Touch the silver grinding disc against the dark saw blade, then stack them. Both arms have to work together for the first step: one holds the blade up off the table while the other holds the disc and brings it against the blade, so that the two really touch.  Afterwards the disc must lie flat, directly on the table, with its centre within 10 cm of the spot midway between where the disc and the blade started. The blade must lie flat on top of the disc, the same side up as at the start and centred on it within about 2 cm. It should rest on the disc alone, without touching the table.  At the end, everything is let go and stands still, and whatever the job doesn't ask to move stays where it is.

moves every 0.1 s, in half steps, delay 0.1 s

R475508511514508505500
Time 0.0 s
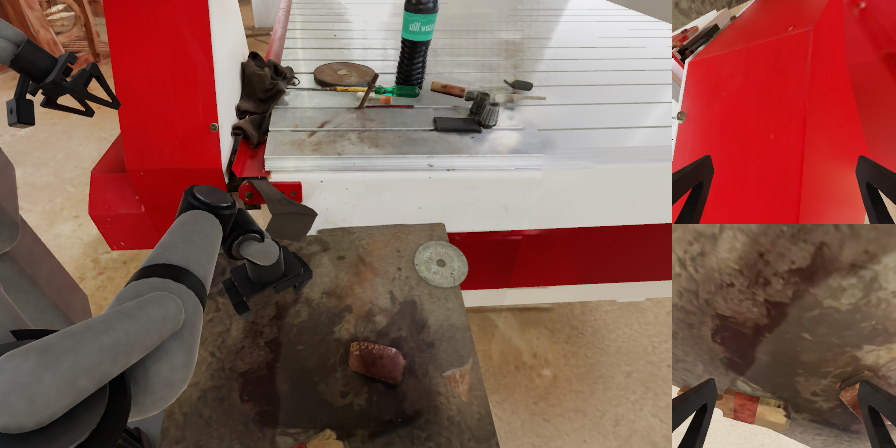C543 R472635338500600500582500557089e459548262 L387578409547583529414536536089e289565362

R444516526526514511500
R424524527530516517500
R425526522529518518500e490508486
R430522526530518517500e491502489
R437516529531518512500
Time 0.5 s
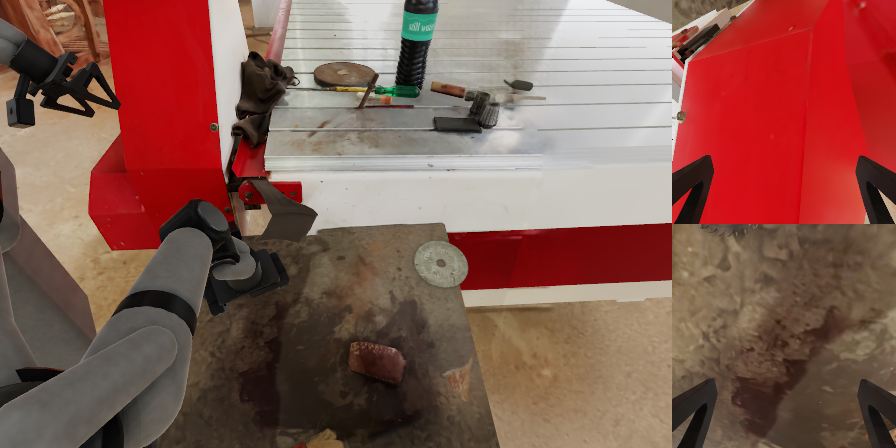C543 R458639345491597524589497546089e458552259 L387578409547583529414536536089e289565362

R448516534532520511500
R432520537530518517500
R439524547530516517500e506532512
R443524555528516515500e511538523
R472514542519510508500
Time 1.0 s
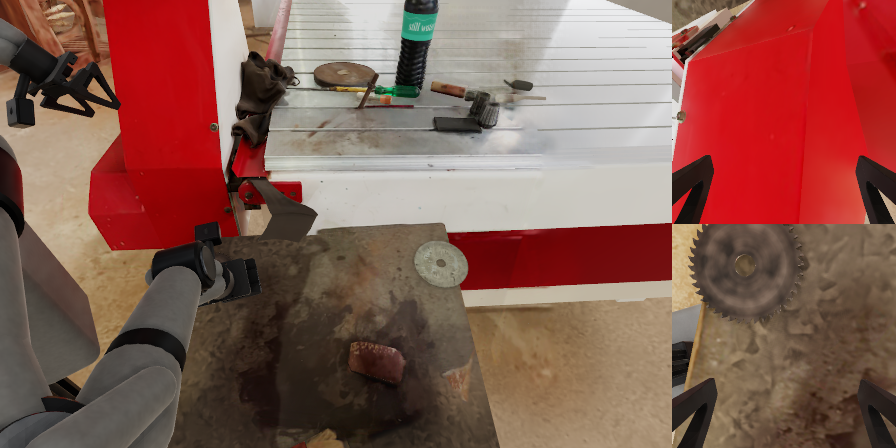C543 R445645354487586550596497529089e457558258 L387578409547583529414536536089e289565362

R476508547520510507500
R469518547520512510500
R467520543519512511500
R477508528513506507500e506518519
R485508521509506504500e508510520
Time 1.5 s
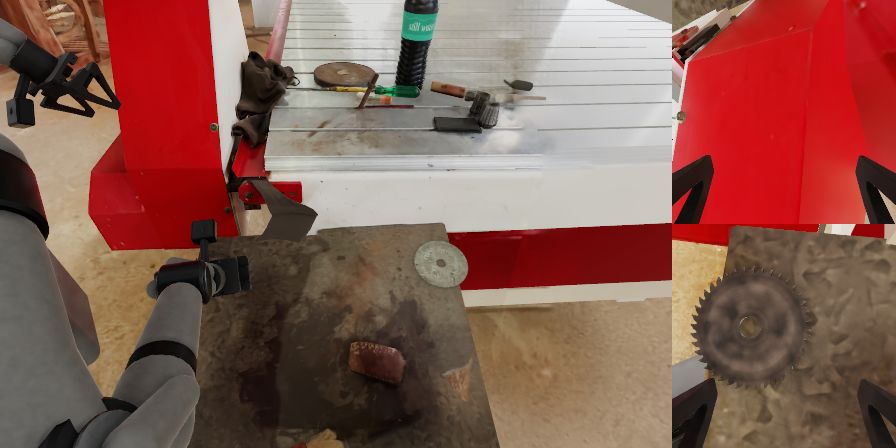C543 R439648364488575565598500519089e459568262 L387578409547583529414536536089e289565362

R490506525509506504500
R486502529512506504500
R483506520507504505500
R487508515505504503500
R492504514506504502500
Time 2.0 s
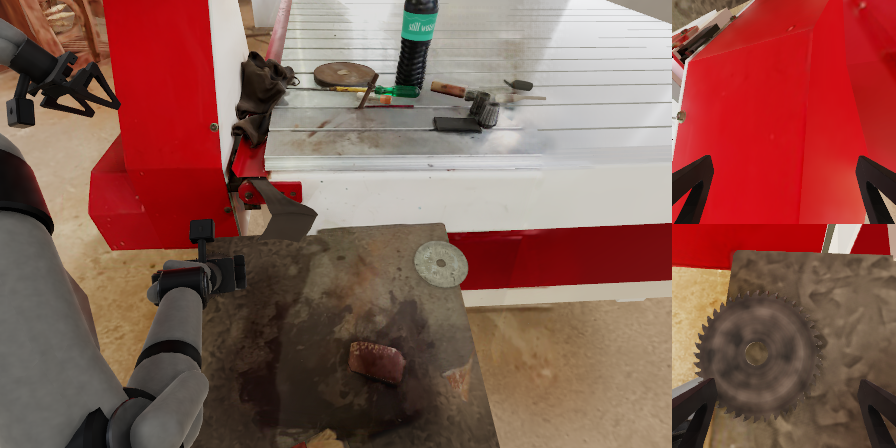C543 R436650369488570570599501515089e459572265 L387578409547583529414536536089e289565362

R492504511506502502500
R492504511506502502500
R493504513
R493504513504504501500
R496500509
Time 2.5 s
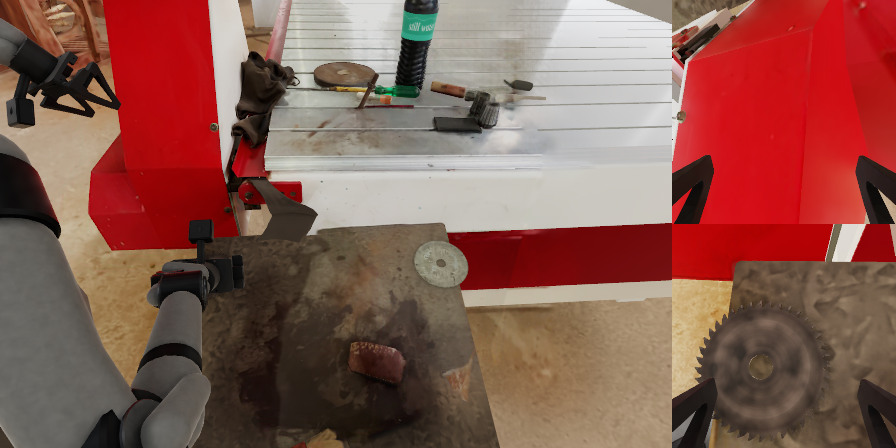C543 R435651372489567573599503513089e459576266 L387578409547583529414536536089e289565362

R498500503
hold
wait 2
R497518505
R493536510
R493536507
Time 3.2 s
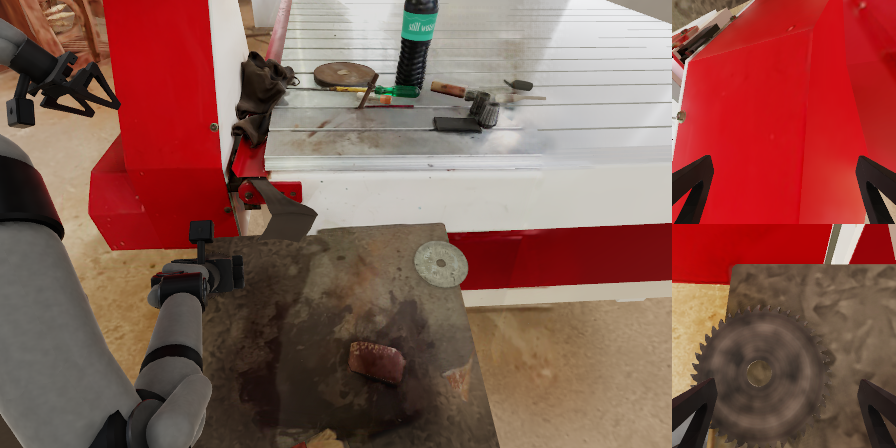C543 R434653373490567574599502512089e459578266 L387578409547583529414536536089e289565362

R494522508
R499514509
R498514506
R496510502e490520493
R496506502e490520490
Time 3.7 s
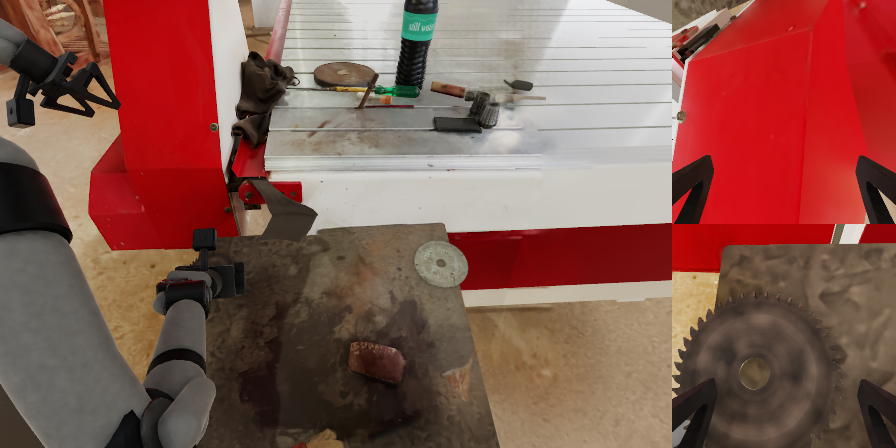C543 R435659374491566574599501511089e458583268 L387578409547583529414536536089e289565362

R488506499
R486506500499496504500
R490506500
R492506501
R490506500
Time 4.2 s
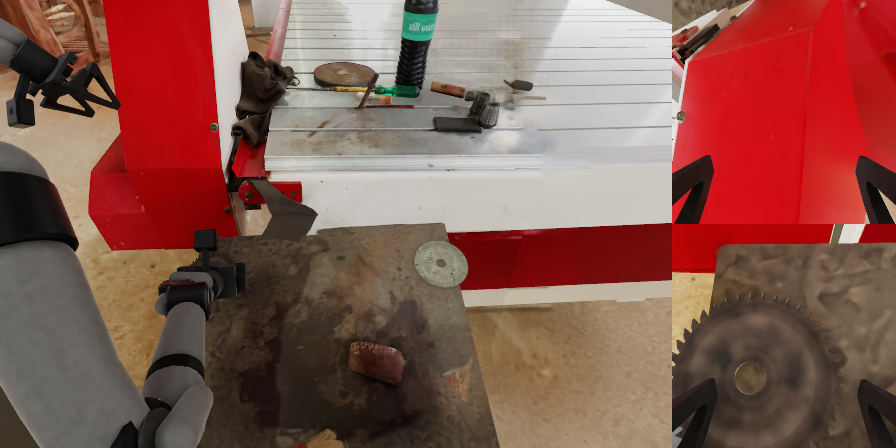C543 R434660375490566574599502511089e457586267 L387578409547583529414536536089e289565362

R486504500e489518492
R480502500e485522490
R474506496
R471504496
R465504494498498506500
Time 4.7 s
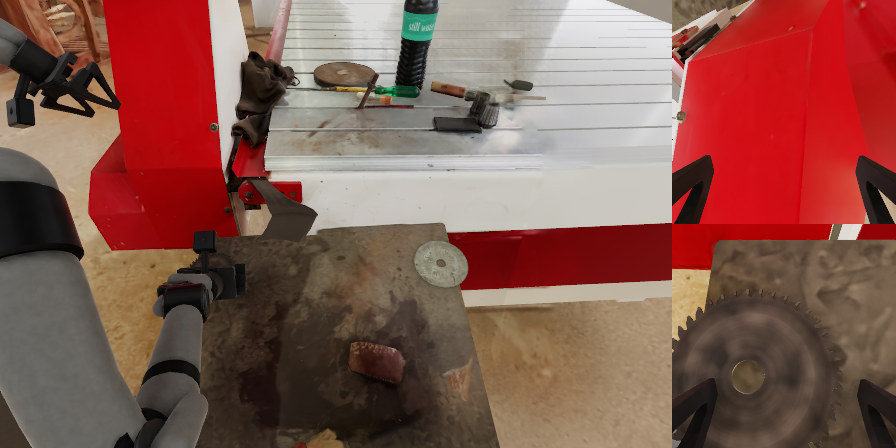C543 R434661375492566575599499511089e455588266 L387578409547583529414536536089e289565362

R470498493498498506500
R482494494497498505500
R490476493
R495460494e502482484
R499452492e503474482
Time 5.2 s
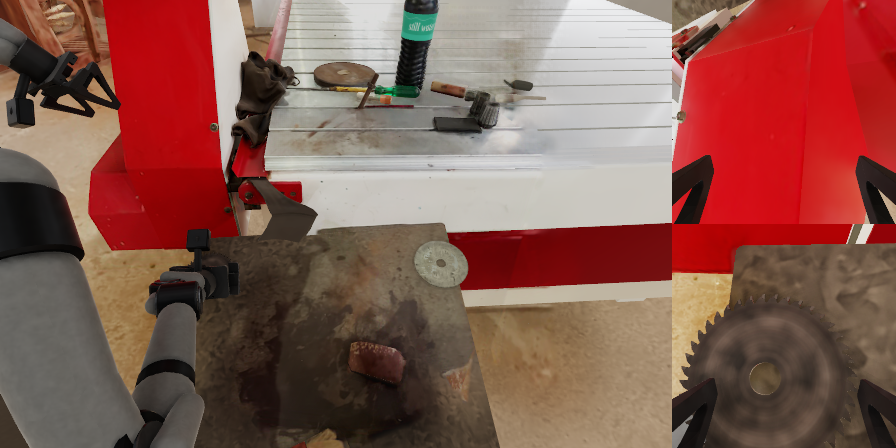C543 R431658374490566574599502512089e455588266 L387578409547583529414536536089e289565362

R503456490
R497476490
R497490498
R494498498
R494498498
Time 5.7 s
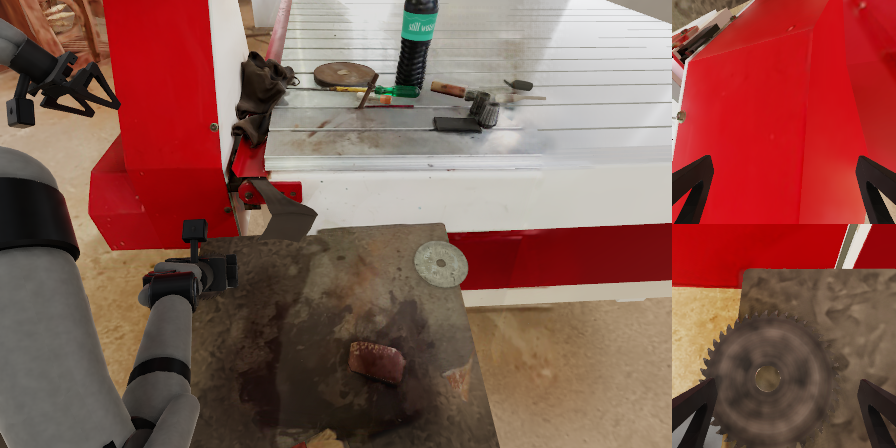C543 R431652373490566574599502512089e455584263 L387578409547583529414536536089e289565362

R494498498
R494498498
R496496499
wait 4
R517496476
R534490453502504501500
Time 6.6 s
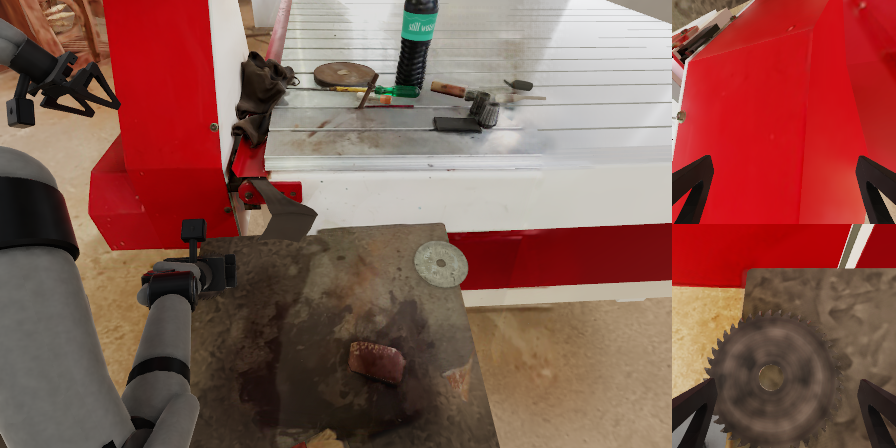C543 R431651372489566574599503512089e455582262 L387578409547583529414536536089e289565362

R547492438
R530496462
R531492463501504498500
R536486457e497432483
R547490438500504500500e491416481
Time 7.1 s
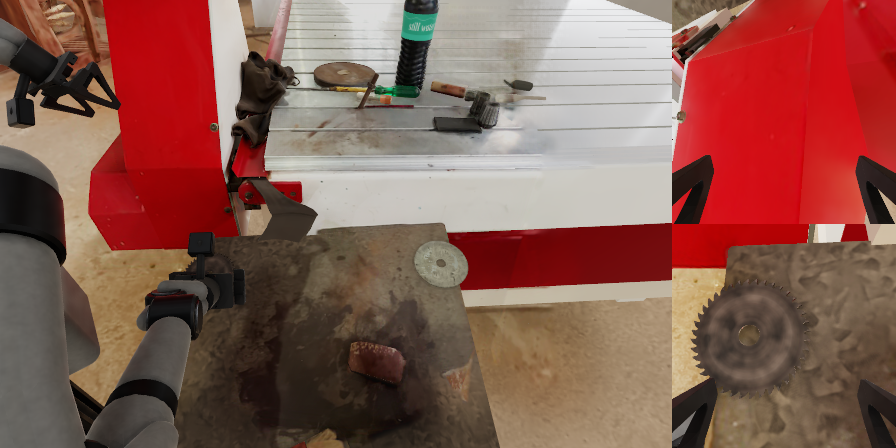C543 R439648361491565576600503509089e454569255 L387578409547583529414536536089e289565362

R539498459
R540496462500504497500
R538492454503504500500
R549496435498506499500
R535502454
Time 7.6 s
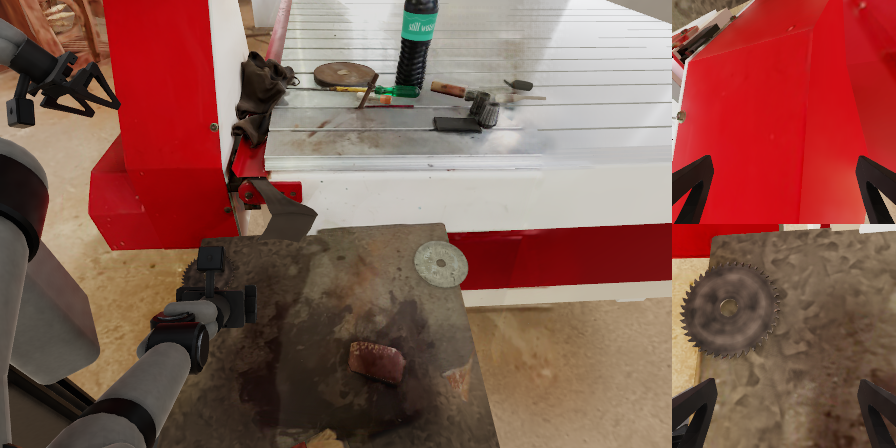C543 R447645350493564577600503506089e452555251 L387578409547583529414536536089e289565362

R538498464498504499500
R547492462
R562492451500504497500
R571496455500506497500
R571496467501506498500
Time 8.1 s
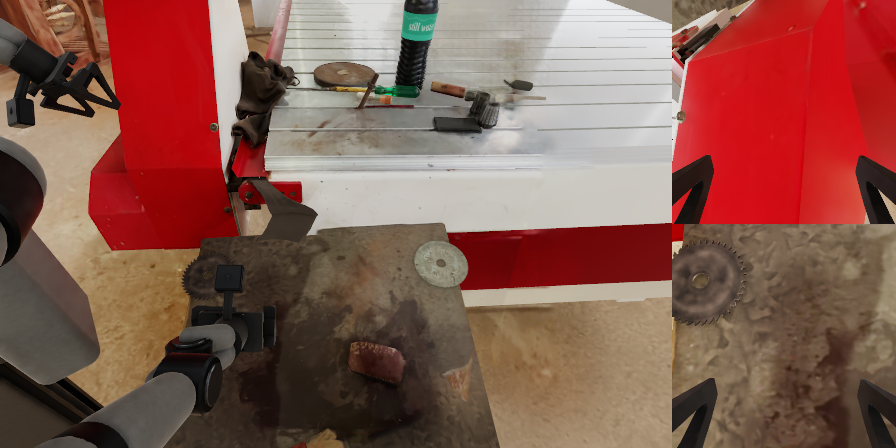C543 R458644339496564576600504502089e448546249 L387578409547583529414536536089e289565362

R571496472501506498500
R572496478501506498500
R576496480
R578494484501504498500
R549496491
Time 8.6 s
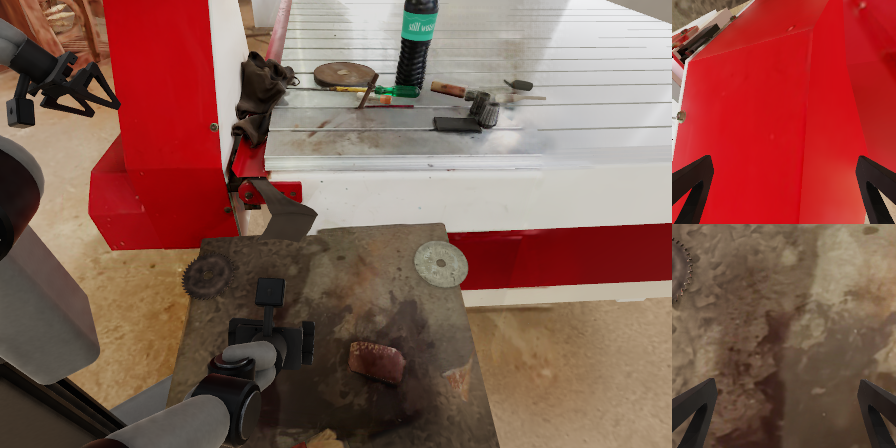C543 R476643332501564576600503496089e448543249 L387578409547583529414536536089e289565362

R546496494503502500500
R557496492504504501500
R579496486501506498500
R546498491
R545498493501502498500
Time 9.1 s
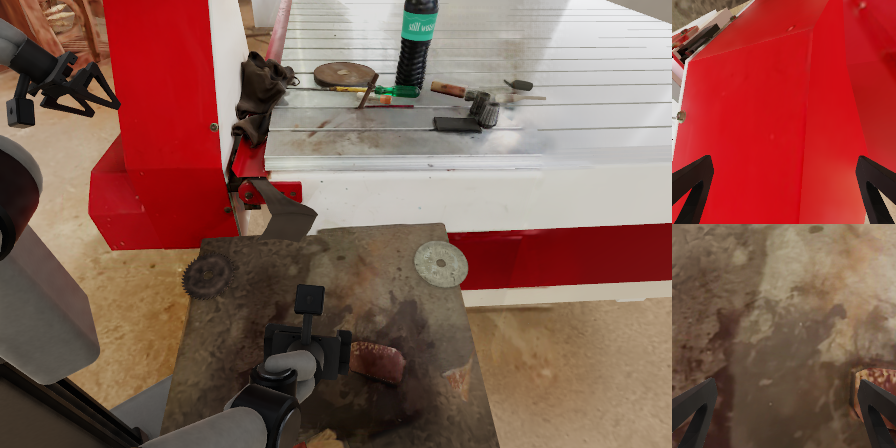C543 R491642330504564577600503492089e450544250 L387578409547583529414536536089e289565362

R560500489502504501500
R575498485
R546500491500502500500
R532502493500502500500
R535502493
